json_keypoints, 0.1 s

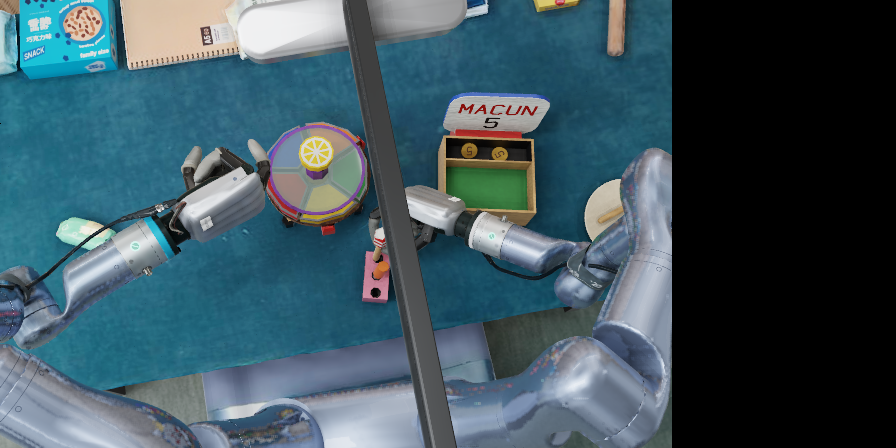R 277 -69 99, -46 78 -43, 86 51 0, 8, tips -7 106 108, -23 112 142, -29 85 92, -45 83 82, -60 78 70. L 375 130 334, 86 -1 -51, -1 -100 1, 60, tips -1 84 127, 14 134 146, 19 66 66, 34 65 59, 50 71 53. Camera -5 43 1221, 28 -4 -96, -15 -99 0
{"right": {"points": [332.3, -162.3, 150.6, 265.1, -76.1, 99.3, 289.0, -61.9, 99.3], "thumb": [-7.5, 105.8, 108.3], "index": [-22.7, 112.5, 141.9], "middle": [-29.5, 84.8, 92.0], "ring": [-45.0, 82.8, 82.1], "little": [-60.0, 77.9, 70.3]}, "left": {"points": [271.7, 132.0, 394.9, 374.6, 90.5, 334.2, 375.5, 170.5, 333.8], "thumb": [-0.7, 84.5, 127.0], "index": [14.5, 133.7, 146.3], "middle": [18.7, 65.5, 66.3], "ring": [33.8, 65.5, 59.1], "little": [49.9, 71.2, 53.2]}}

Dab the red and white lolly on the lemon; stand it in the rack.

{"right": {"points": [332.6, -162.1, 146.6, 268.0, -74.3, 95.2, 285.2, -64.1, 95.1], "thumb": [-7.5, 105.7, 108.3], "middle": [-29.5, 84.8, 92.1]}, "left": {"points": [271.6, 131.8, 394.8, 374.5, 87.9, 334.1, 375.4, 172.8, 333.6], "thumb": [-0.7, 84.8, 126.7], "index": [14.6, 133.0, 146.3]}}
